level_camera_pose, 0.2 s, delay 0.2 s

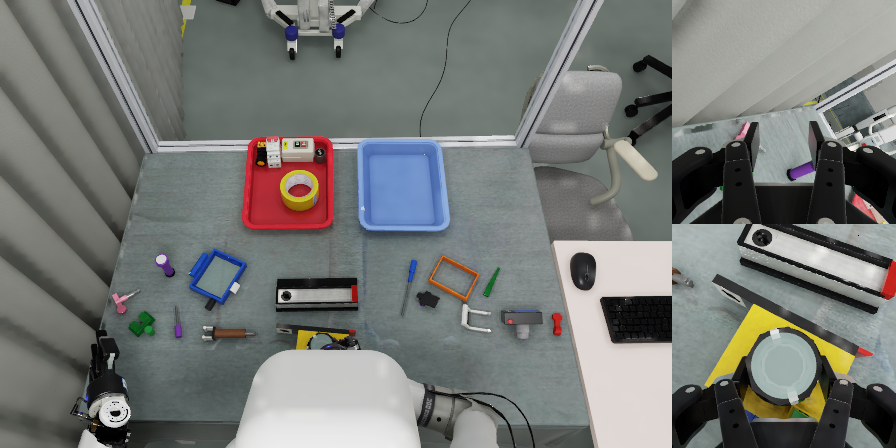R -29 1203 349, -20 85 48, 92 0 39, 63. L -521 1126 341, -42 25 87, 46 -77 44, 43. Camera 1292, 0 87 49, 100 0 0
R493801337480585548592500539063 L370782335458525587546423544043

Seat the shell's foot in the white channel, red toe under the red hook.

R494791338480585549592499539022 L388777338482519597553419526022
